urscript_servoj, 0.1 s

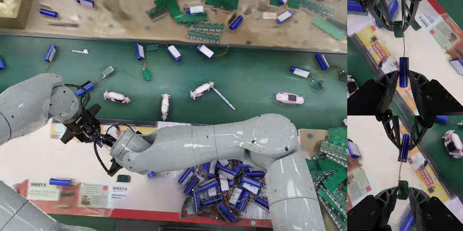R joints -15 -94 -11 -93 126 42 -55, 284 213 57, 16 30 -94, 87 -50 -1, 23. L joints 146 39 -105 -93 -23 -25 -47, 341 311 53, -17 -22 -96, -80 60 0, 19. Camera 92 40 1037, 32 2 -95, 6 -100 0
servoj([-0.2642, -1.6319, -0.1968, -1.6147, 2.1921, 0.7381, -0.9559]) # right
rq_move(179) # right
servoj([2.5395, 0.6795, -1.8286, -1.6262, -0.4017, -0.4444, -0.8157]) # left
rq_move(192) # left

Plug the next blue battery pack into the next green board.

servoj([-0.2642, -1.6319, -0.1965, -1.6147, 2.1921, 0.7373, -0.9559]) # right
rq_move(255) # right
servoj([2.5410, 0.6795, -1.8286, -1.6229, -0.4031, -0.4492, -0.8155]) # left
rq_move(255) # left
